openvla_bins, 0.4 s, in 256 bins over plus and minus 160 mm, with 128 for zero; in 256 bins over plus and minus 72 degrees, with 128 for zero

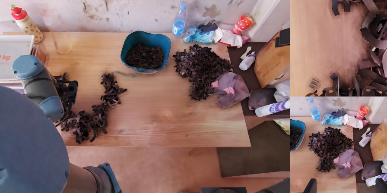R 337 -120 413, -1 -8 100, 100 -1 1, 88. L -331 48 790, 0 43 90, 0 90 -43, 27. Camera 753, 0 -43 -90

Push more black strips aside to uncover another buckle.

128 128 128 128 128 128 255 126 110 136 128 140 151 81
